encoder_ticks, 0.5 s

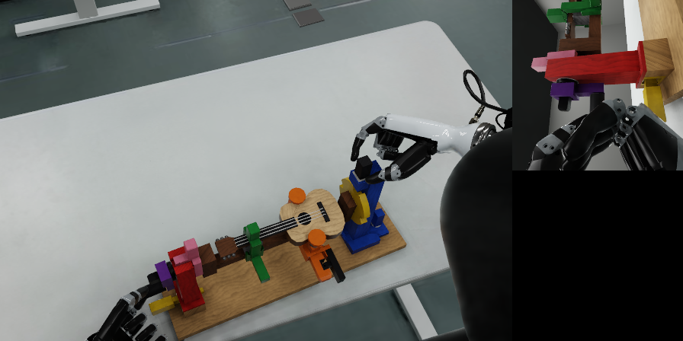R joints 44 -56 36 108 -55 4 -16, 390 -93 216, -13 96 -26, 99 14 -1, 35, tips -46 121 179, -51 178 197, -52 124 145, -72 130 134, -91 136 124. L joints -77 56 53 -105 -59 -21 -15, 343 247 90, 86 -48 16, 19 2 -98, 16, tips 52 116 185, 55 169 196, 55 125 144, 76 130 135, 96 133 126. Camera -14 172 858, 56 -15 -82, -26 -97 0
2547,1406,2455,3279,1418,2099,1872,35,-46,121,179,-51,178,197,-52,124,145,-72,130,134,-91,136,124,1166,2686,2654,855,1372,1806,1881,16,52,116,185,55,169,196,55,125,144,76,130,135,96,133,126

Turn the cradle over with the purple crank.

2547,1406,2455,3279,1418,2099,1872,40,-46,122,179,-51,177,197,-52,124,145,-72,130,134,-91,136,124,1172,2690,2657,844,1384,1806,1868,0,52,116,185,55,169,196,55,125,144,76,130,135,96,133,126
